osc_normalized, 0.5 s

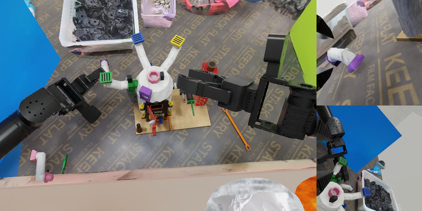R 434 -61 407, 49 82 -31, 58 -57 -59, 53. L 650 234 72, 75 -34 -56, -20 69 -70, 50. Camera 146 3 873, 42 0 -91, 0 -100 0

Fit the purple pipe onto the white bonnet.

[0.000, 0.000, 0.000, 0.000, 0.000, 0.000, -0.14, 0.099, -0.046, -0.091, 0.001, -0.016, -0.002, -0.08]
